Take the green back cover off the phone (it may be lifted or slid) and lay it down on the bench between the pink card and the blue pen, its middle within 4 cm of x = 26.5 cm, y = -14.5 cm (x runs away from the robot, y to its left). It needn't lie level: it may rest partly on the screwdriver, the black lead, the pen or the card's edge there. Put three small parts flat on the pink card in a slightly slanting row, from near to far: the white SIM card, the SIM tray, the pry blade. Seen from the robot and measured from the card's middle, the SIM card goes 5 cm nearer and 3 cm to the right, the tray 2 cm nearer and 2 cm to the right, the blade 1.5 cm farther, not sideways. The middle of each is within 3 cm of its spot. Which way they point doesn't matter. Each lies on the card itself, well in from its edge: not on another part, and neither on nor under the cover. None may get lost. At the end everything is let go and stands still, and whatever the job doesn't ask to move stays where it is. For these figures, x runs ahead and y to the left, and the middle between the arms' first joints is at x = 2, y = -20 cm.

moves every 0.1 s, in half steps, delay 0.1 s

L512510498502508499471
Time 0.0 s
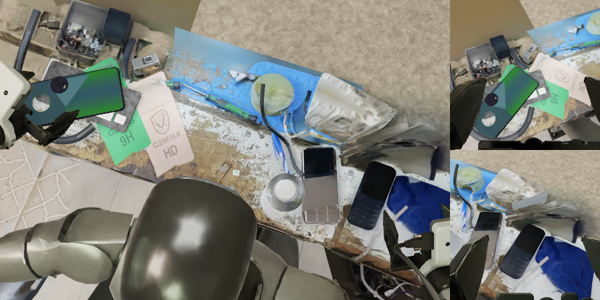C579 R569706272489557581599502513082e551705211 L440692311549563560578500437082e412686252

L525520498506516498471
L547536497512532498484
L561548495515542499500
L577560491519552500500e514536479
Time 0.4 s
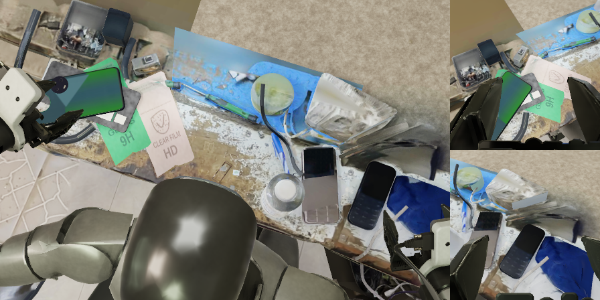C579 R569706272489557581599502513082e551705211 L446697310559559555568501427054e413690250

L587568490521558499500
L592570486523562499500
L593570482523562499500
L591570476523562499500
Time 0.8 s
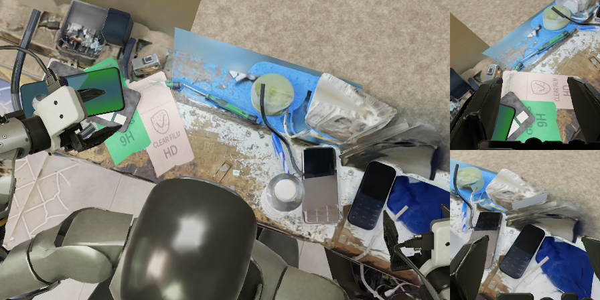C579 R569706272489557581599502513082e551705211 L461709308577552538539510409054e416697249

L588570473521562499500
L581568471509560510500
L576564469501558521500
L571562466492556528500
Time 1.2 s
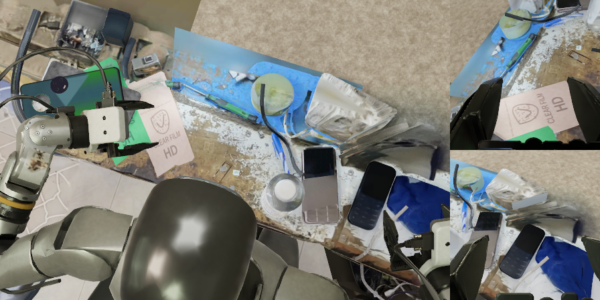C579 R569706272489557581599502513082e551705211 L475721304584553513503519402054e418702258

L566560464489554531500
L563562460487552532500
L560564457486552534500
L553562455485548532500
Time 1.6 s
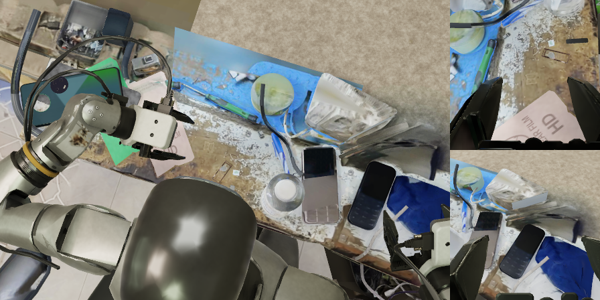C579 R569706272489557581599502513082e551705211 L488729299573567484468513406054e421702275

L546560455487546532500
L536548463490536527500
L527538472494528521500
L513524483496518514500
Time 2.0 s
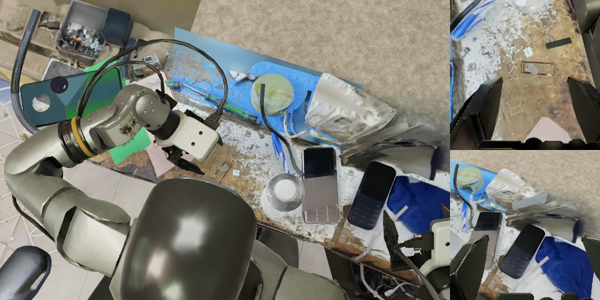C579 R569706272489557581599502513082e551705211 L495737293556575465446501416054e429705287

L510512491501512508500
L506502498503506503500
L505496503e501490510
L506492504e501490508
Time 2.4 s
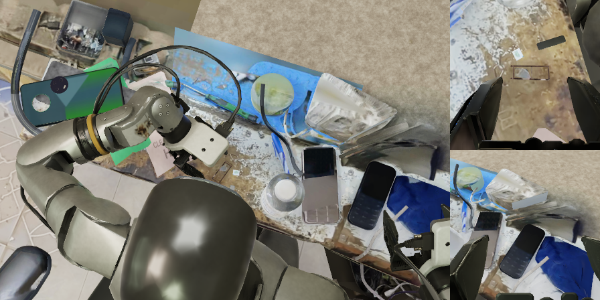C579 R569706272489557581599502513082e551705211 L496740292551577462442497418054e432705289

L506492504
L505492503
L505492503
L504494501
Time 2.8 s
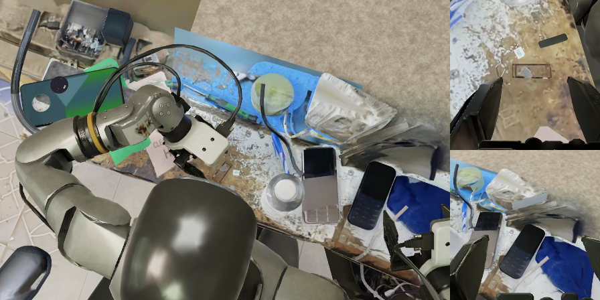C579 R569706272489557581599502513082e551705211 L496740292551577462442498419054e432705290

L503496501
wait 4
L500504500
L501510497
L503514495
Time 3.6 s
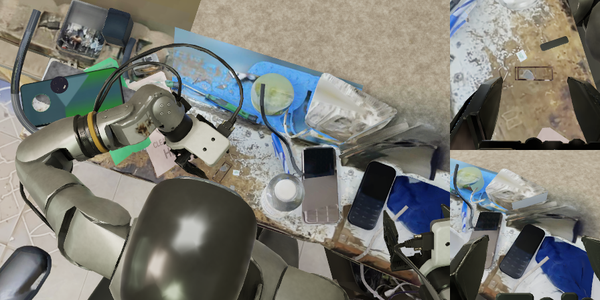C579 R569706272489557581599502513082e551705211 L497739292551577462441499419054e432705290

L503514495
L503514495
L503516495
L503518495
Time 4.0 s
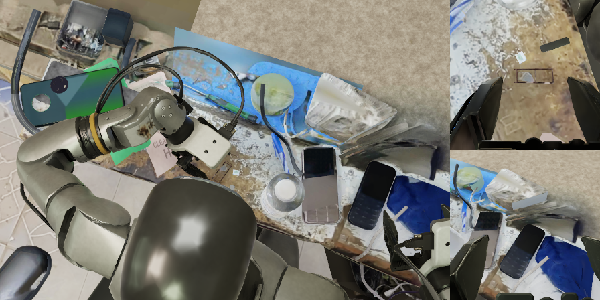C579 R569706272489557581599502513082e551705211 L497741292552577462441499419054e433705290

L501514496
L501514496
L503514495
L504516492
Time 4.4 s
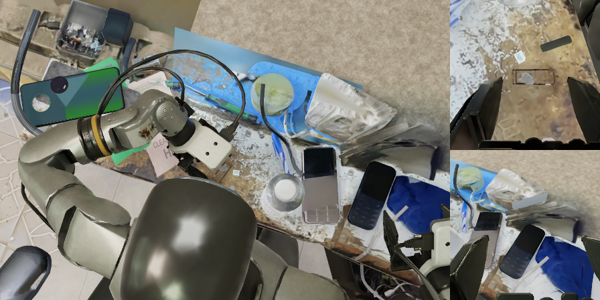C579 R569706272489557581599502513082e551705211 L498743291552577462441499419054e433706289

L503514495
L501516496
L501516496
L500518494
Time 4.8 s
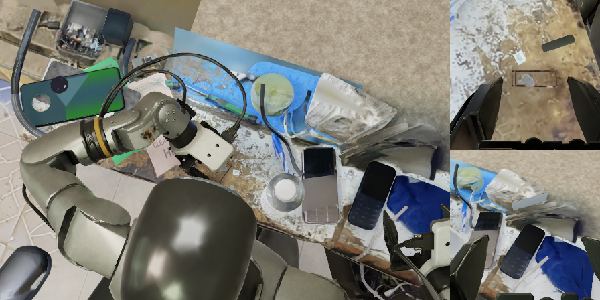C579 R569706272489557581599502513082e551705211 L498744291552577462442499419054e434707289

L501516496
L501516496
L501516496
L499518496
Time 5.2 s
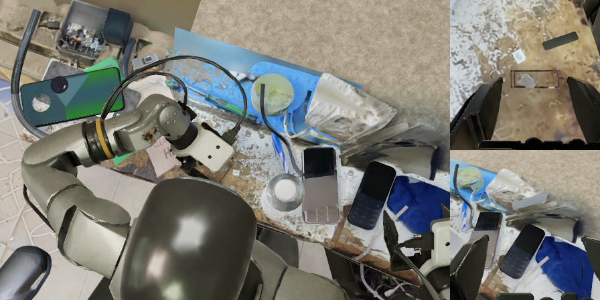C579 R569706272489557581599502513082e551705211 L499746291552577462441501419054e434708288

L496520495
L500500500500500500500
hold
hold
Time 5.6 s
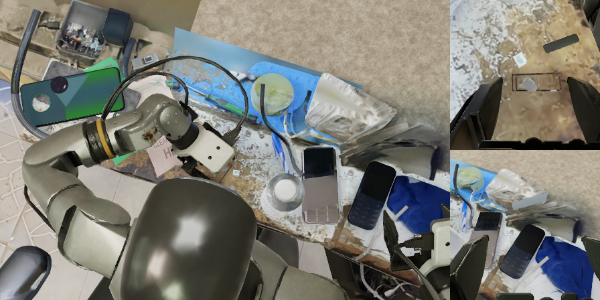C579 R569706272489557581599502513082e551705211 L499746291552576462440501420054e434708288

hold
L500502500500500500460
L499502498500500500460
L499502498500500500461
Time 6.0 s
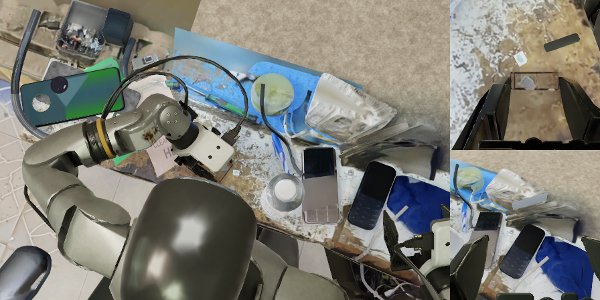C579 R569706272489557581599502513082e551705211 L499746291552576462441501420035e434708288

L500502500500500500465
L500502500500502500465
L500502500500502500465
hold
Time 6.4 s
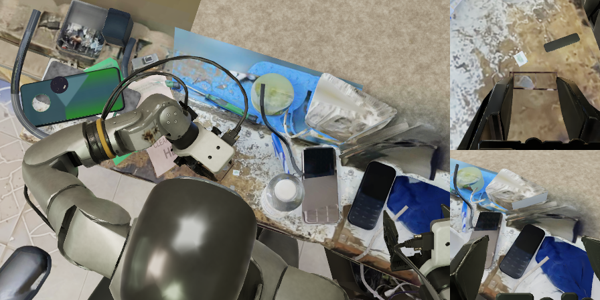C579 R569706272489557581599502513082e551705211 L499746291552576462440501420035e434708288

hold
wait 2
L499482498
L499462498
L473446515500506500490
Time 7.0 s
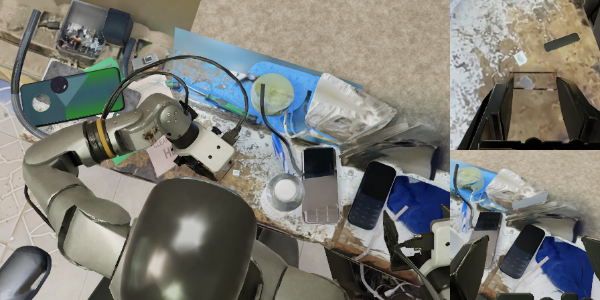C579 R569706272489557581599502513082e551705211 L499744291551577462440501420035e433706289

L448442534497510499490
L415460555497512499490
L398474567499512498490
L398492567501510496490
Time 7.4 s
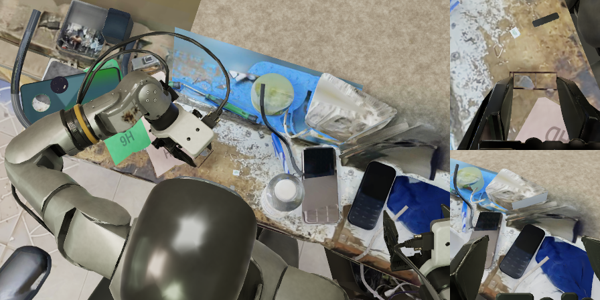C579 R569706272489557581599502513082e551705211 L485738299547578458436497423035e429700290

L407502564501510496490e487470506
L440522543501508496490e502484512
L469536521499508498490
L492534503
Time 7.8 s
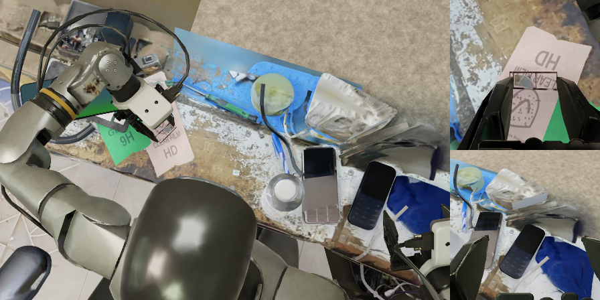C579 R569706272489557581599502513082e551705211 L473742306545577455432497427035e427697290

L497522505
L498508507
L500500506e497488505
L500498506e497486505
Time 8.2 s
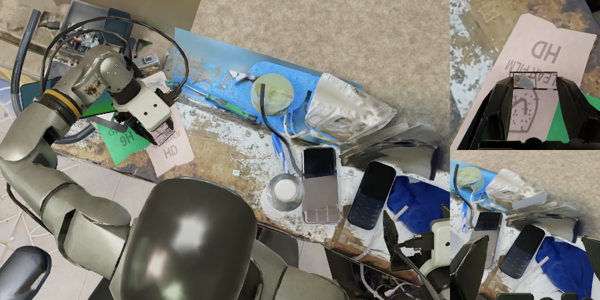C579 R569706272489557581599502513082e551705211 L473745307544577454430498429035e428699290

hold
hold
hold
hold
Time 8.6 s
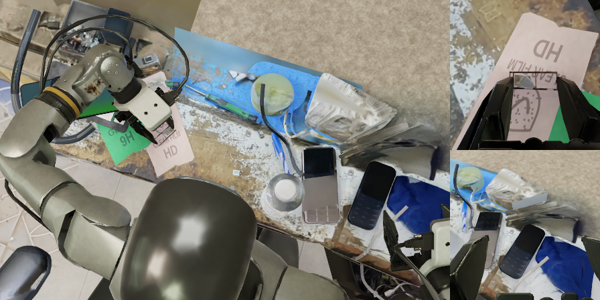C579 R569706272489557581599502513082e551705211 L473745307544577454430498429035e428698291

hold
hold
hold
hold
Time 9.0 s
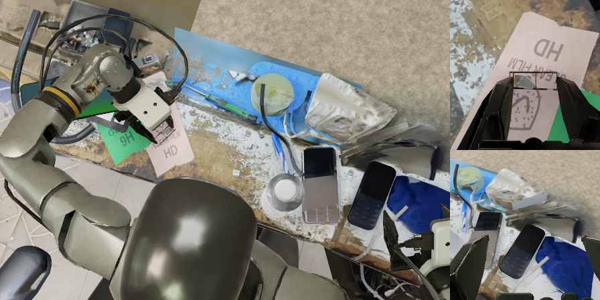C579 R569706272489557581599502513082e551705211 L472745307545577454431498428035e428697291

hold
L500498500502500499514
L502498499502500499510
L502498499500500500508
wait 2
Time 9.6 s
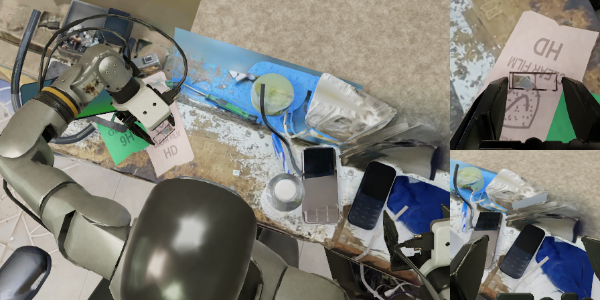C579 R569706272489557581599502513082e551705211 L472745307545577455431498428044e427697291

hold
L507480496501490497500
L512462492501478497500
L547462457501466497500
L580470429499460498500
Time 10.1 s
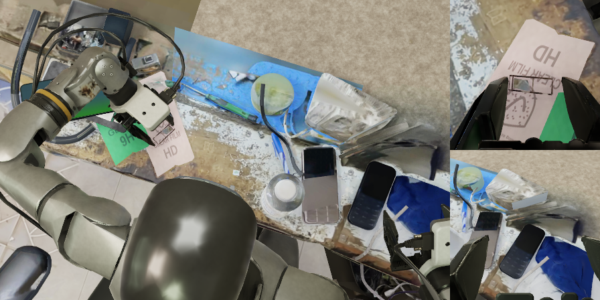C579 R569706272489557581599502513082e551705211 L474741305550577461441499420044e425694289

L601488404500456500500
L606502400501454502500
L588510408501460502500
L567514421499468504500
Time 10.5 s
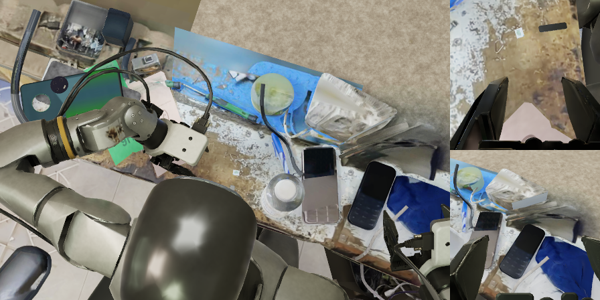C579 R569706272489557581599502513082e551705211 L494739289561576476464500407044e424696286

L536512448500478506500
L518512465500486506500
L503508484502494506500
L501506489
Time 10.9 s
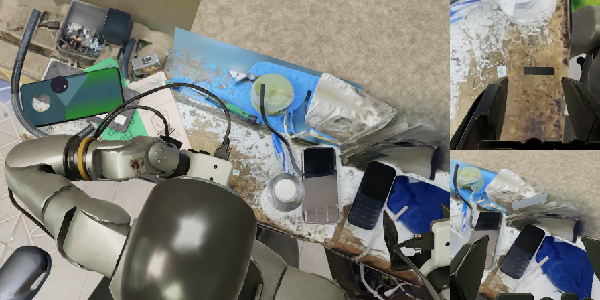C579 R569706272489557581599502513082e551705211 L500740283562577484474500403044e429704287

L497504492
L502500493
L503500495
L502500493
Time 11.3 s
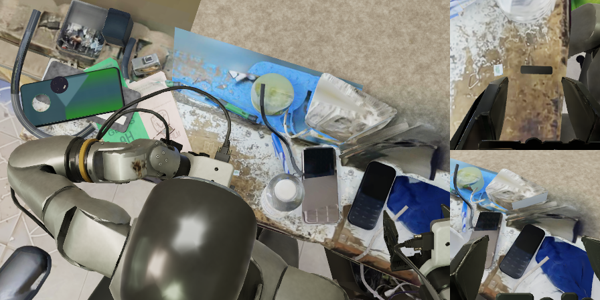C579 R569706272489557581599502513082e551705211 L499741282561578484474500403044e430705287

L501500496
hold
hold
hold
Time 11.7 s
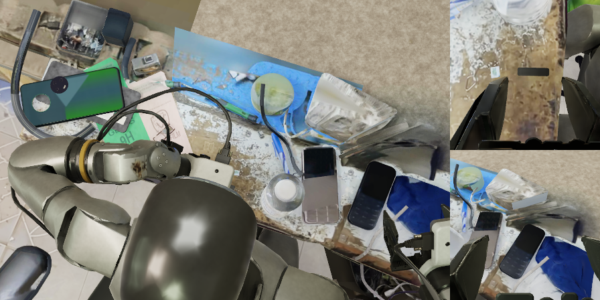C579 R569706272489557581599502513082e551705211 L499741281561578483474499404044e430705287

hold
L506508498
L509514497497500499500
L512520498
L511522501498500501500
L508522499
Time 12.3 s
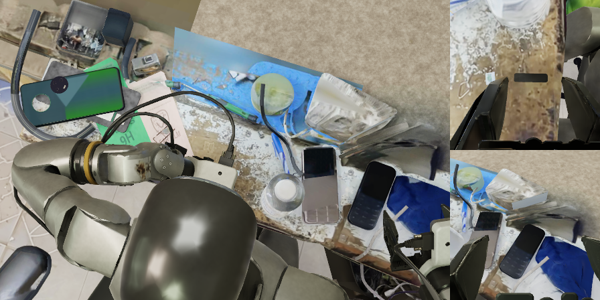C579 R569706272489557581599502513082e551705211 L501743280561577481473498404044e431707287

L503520503
L502516506
L501514504
L501510502
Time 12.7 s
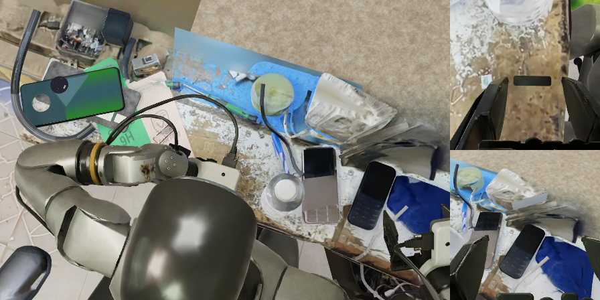C579 R569706272489557581599502513082e551705211 L502746280561577481473498404044e432707286

L498506501
L496506501
L496506501
L496506501501500502460
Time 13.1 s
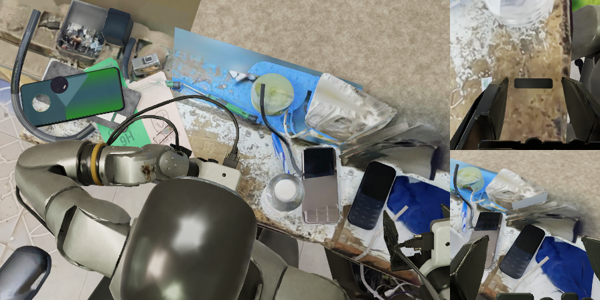C579 R569706272489557581599502513082e551705211 L503746280562576481473499404044e432708286

L494506502501500502460
L494506500499500503469
L494506500499500504469
L494506500499500504469
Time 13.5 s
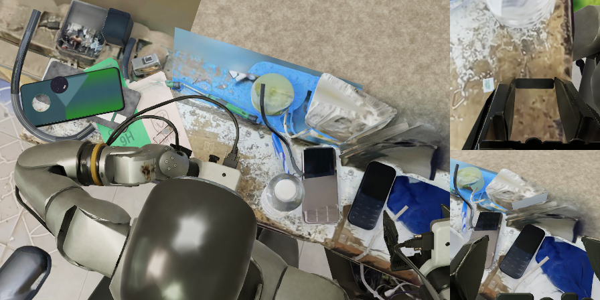C579 R569706272489557581599502513082e551705211 L503746281563576482472499404032e432707286

L496504499
L496504499
L496504499
L496504499
L496504499
L496504499
L496504499
L496504499
L496484499
L496462499
L474448530
L457440556
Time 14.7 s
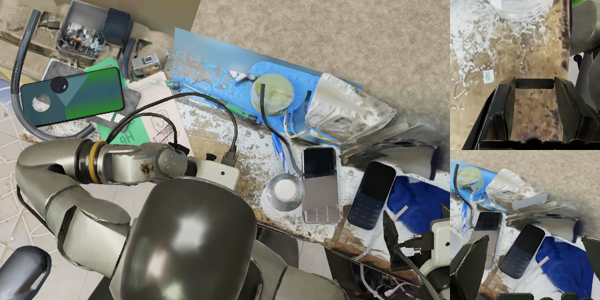C579 R569706272489557581599502513082e551705211 L500743282559578481473497404032e429704286

L433458590
L427470604501500491490
L421478617504502492490
L419478624508502491490
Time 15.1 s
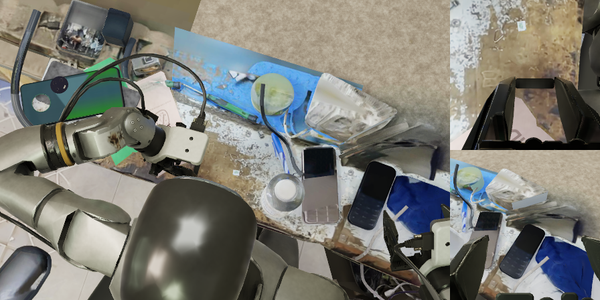C579 R569706272489557581599502513082e551705211 L485739297558578479474493404032e422693285

L417488618508502493490
L417498612509500495490
L446518579509500497490
L471532547508500497490
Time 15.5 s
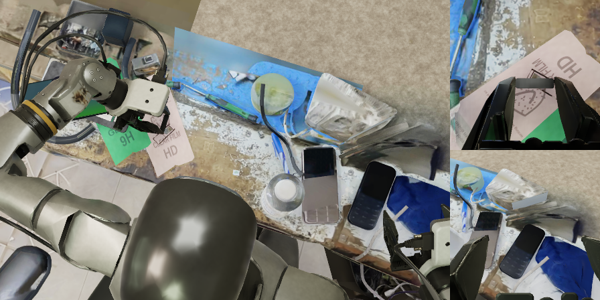C579 R569706272489557581599502513082e551705211 L471741314560578480474495404032e421692285

L490530520506502498490
L497518516508502499490
L501502515508502497490
L502498512
